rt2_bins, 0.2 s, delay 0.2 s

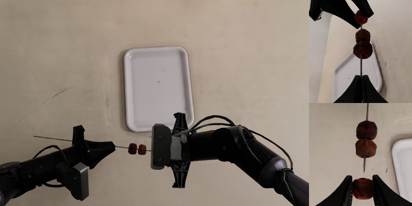R 201 -6 132, 3 55 -83, 100 -3 1, 22. L 210 119 134, 37 -84 -39, -64 8 -77, 2. Camera 92 8 883, 29 0 -96, 1 -100 0

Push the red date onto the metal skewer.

0 128 128 128 128 128 128 211 128 128 128 128 128 128 255
